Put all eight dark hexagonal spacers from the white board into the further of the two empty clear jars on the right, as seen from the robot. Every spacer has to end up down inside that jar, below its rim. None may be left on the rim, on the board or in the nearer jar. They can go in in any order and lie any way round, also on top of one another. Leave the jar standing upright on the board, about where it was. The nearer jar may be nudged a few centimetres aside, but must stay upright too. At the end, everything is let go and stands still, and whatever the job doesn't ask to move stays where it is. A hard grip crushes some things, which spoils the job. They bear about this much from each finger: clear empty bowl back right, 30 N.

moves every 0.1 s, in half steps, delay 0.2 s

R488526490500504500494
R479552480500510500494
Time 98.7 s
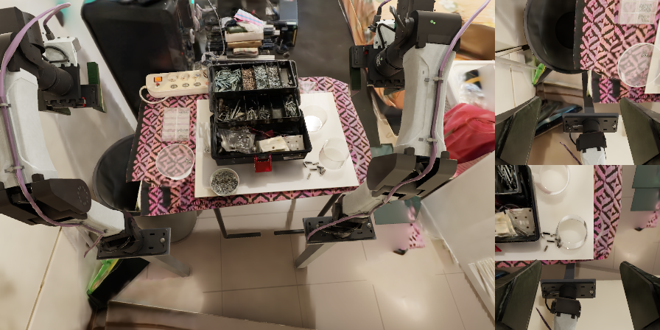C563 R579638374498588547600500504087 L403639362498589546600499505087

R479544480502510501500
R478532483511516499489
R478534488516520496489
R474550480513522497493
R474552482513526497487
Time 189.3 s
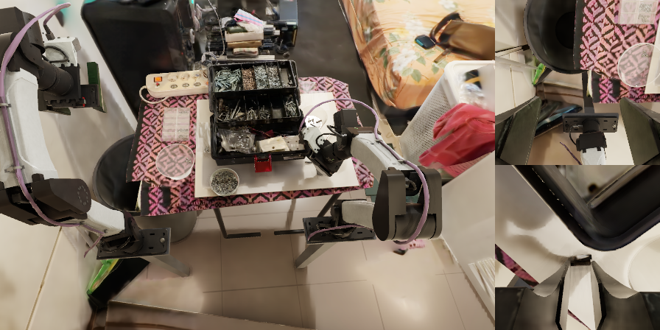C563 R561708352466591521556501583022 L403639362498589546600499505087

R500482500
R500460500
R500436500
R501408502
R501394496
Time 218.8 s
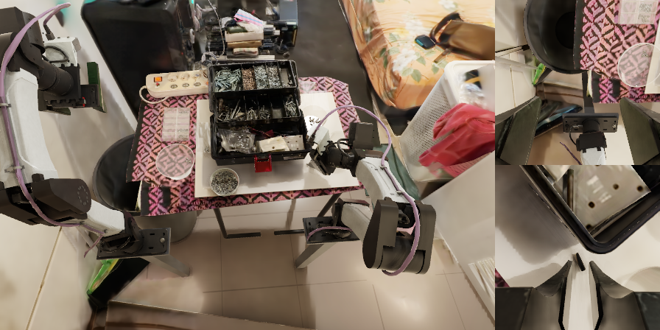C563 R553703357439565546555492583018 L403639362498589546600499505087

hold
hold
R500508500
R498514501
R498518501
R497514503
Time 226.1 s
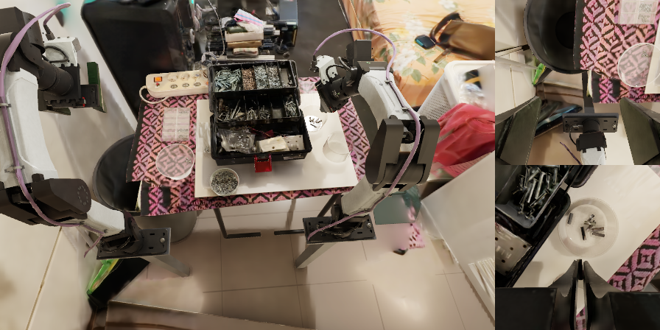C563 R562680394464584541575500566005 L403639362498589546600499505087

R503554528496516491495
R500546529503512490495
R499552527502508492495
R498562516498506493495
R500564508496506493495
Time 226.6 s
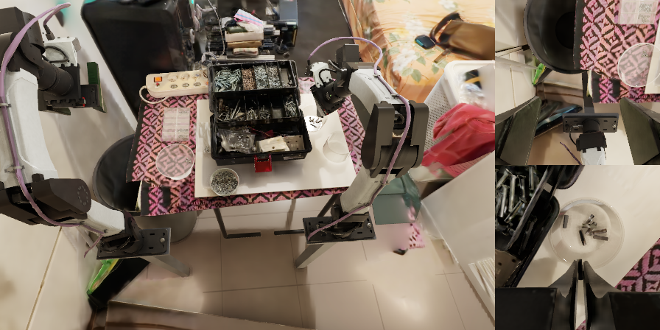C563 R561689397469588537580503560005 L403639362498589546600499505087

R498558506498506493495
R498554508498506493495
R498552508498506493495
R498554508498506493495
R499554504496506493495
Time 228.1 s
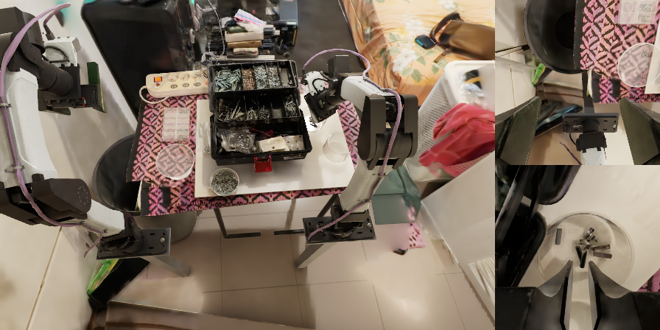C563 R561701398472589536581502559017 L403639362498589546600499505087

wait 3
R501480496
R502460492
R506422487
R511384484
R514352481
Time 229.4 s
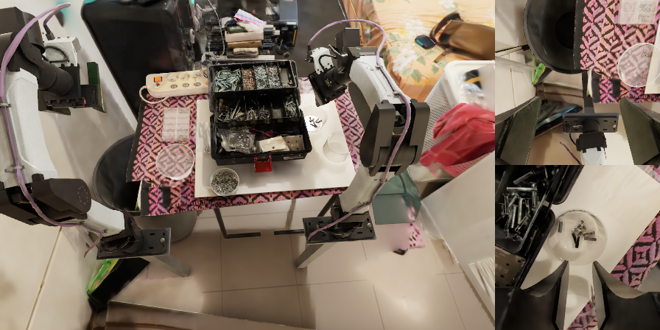C563 R561677400473588540582499558033 L403639362498589546600499505087

R510474463492498500500
R508474471
R509472482
R508470486
R507470490
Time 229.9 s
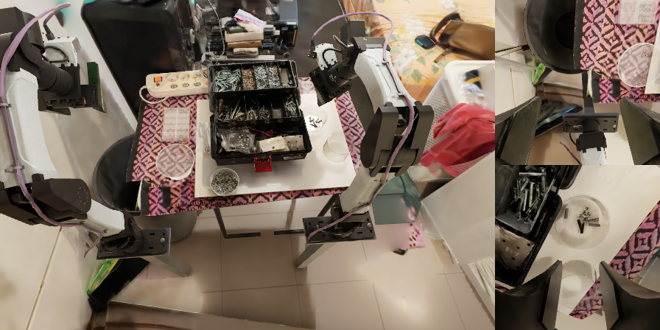C563 R562673396474590535582501557041 L403639362498589546600499505087

R505476491
R500486494
R499496498
R498502501
R497502503
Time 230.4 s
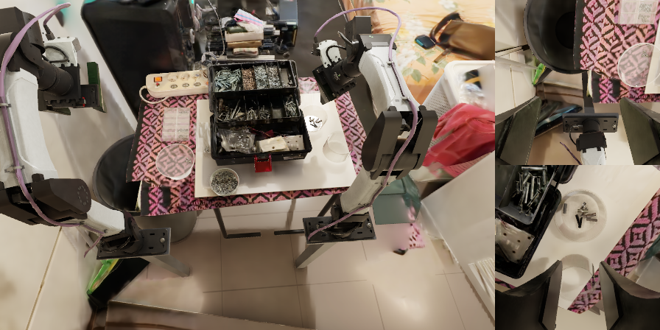C563 R564668395474589537582500558041 L403639362498589546600499505087

R497502503
R497502503
R499502504
R499502504
R499502504
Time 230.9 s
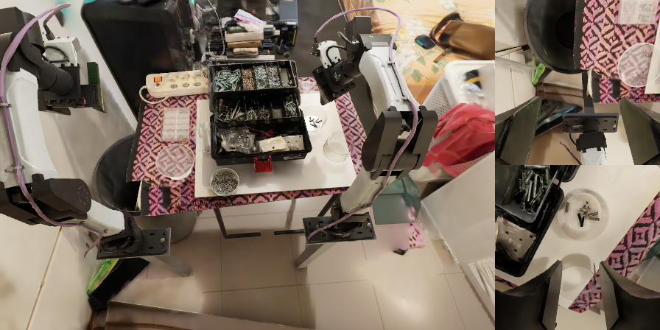C563 R563668394474589536581501558041 L403639362498589546600499505087

R499504502
R499504502
R499504502
R499504502
R499504502
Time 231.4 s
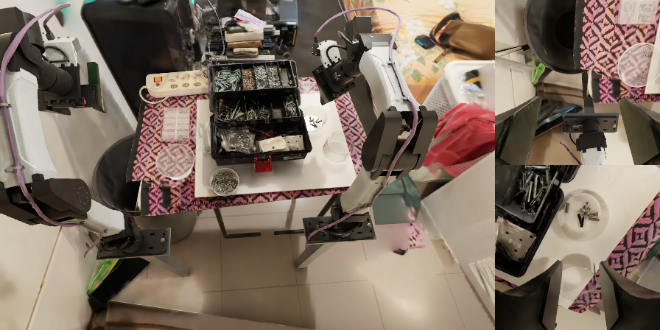C563 R563668394473589536581501558041 L403639362498589546600499505087

R499504502
R499504502
R499504502
R499504502
hold
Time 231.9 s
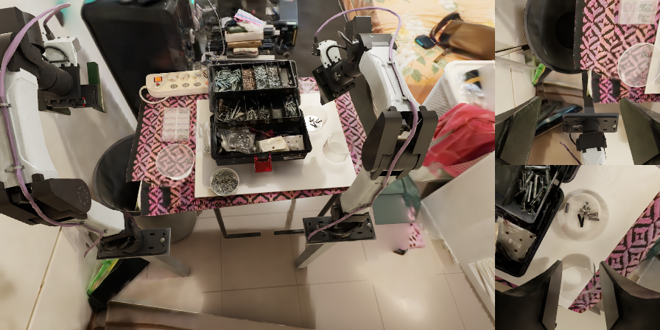C563 R563668394473589536581501558041 L403639362498589546600499505087

R499504502
done
